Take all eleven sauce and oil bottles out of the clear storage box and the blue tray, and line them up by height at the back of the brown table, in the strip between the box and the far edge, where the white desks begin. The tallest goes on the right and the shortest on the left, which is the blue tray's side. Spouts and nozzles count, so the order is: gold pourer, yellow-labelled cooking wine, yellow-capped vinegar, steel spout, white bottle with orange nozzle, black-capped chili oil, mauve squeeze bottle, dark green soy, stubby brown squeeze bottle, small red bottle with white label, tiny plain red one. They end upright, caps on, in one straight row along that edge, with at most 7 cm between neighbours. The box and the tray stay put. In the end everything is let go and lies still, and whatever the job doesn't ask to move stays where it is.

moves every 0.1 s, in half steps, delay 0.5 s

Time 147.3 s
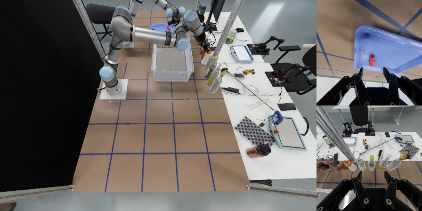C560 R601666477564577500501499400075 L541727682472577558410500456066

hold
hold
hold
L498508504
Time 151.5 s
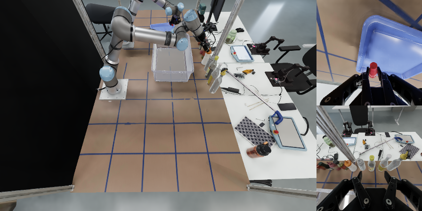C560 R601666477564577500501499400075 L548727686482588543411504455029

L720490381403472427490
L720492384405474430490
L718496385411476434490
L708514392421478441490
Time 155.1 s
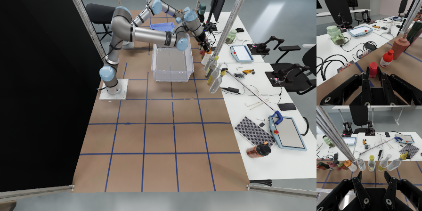C560 R601666477564577500501499400075 L630738644559564451436500423029

hold
L500500500500500500523
L498500501500500500523
L498500501500500500523
L498500501500500500523
L498500501500500500523
L498500501500500500508
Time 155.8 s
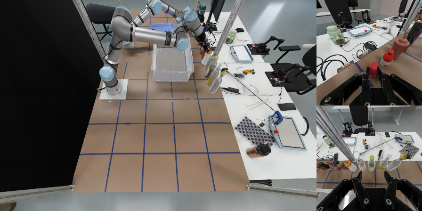C560 R601666477564577500501499400075 L630738644558564451436500423029

hold
hold
hold
hold
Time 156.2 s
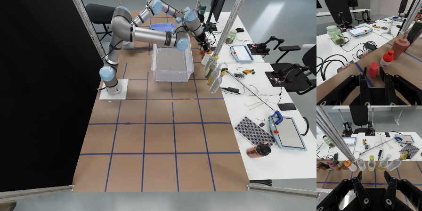C560 R601666477564577500501499400075 L630738644558564451436500423048

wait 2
L495490506
L487482512
L465458527
L447436543
L430404557
L417378567
L422372563
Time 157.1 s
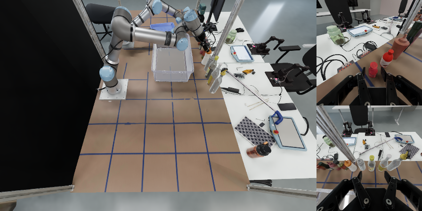C560 R601666477564577500501499400075 L630737644559564451436500423052

L429374556
L448396540
L461420528
L476448517
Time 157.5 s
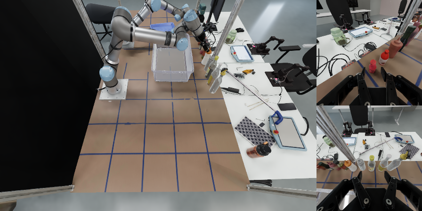C560 R601666477564577500501499400075 L624730649559564451436500423052

L487470509
L494484505
L496494501
hold
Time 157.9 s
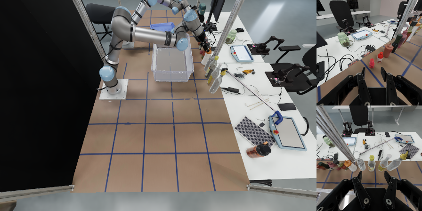C560 R601666477564577500501499400075 L616715656559564451436500423052

hold
hold
hold
hold
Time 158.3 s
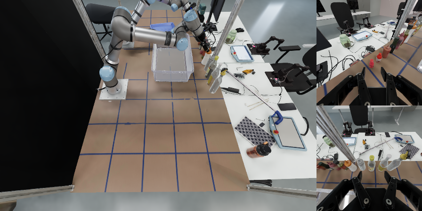C560 R601666477564577500501499400075 L614710657559564451436500423052

hold
hold
hold
hold
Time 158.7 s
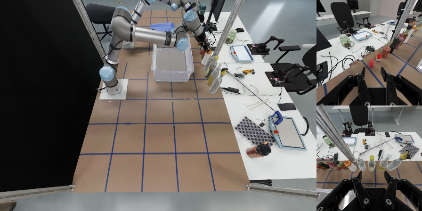C560 R601666477564577500501499400075 L614710657558564451436500423052

hold
hold
hold
hold
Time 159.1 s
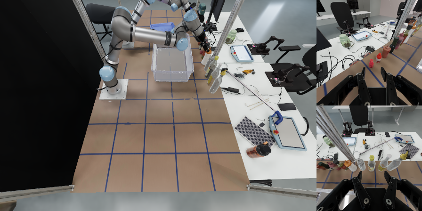C560 R601666477564577500501499400075 L614710657558564451436500423052

hold
hold
hold
hold
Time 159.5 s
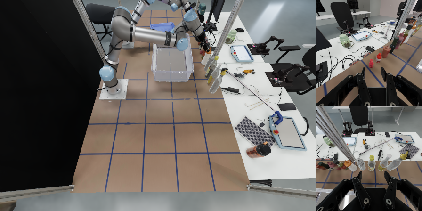C560 R601666477564577500501499400075 L614710657558564451436500423052

done
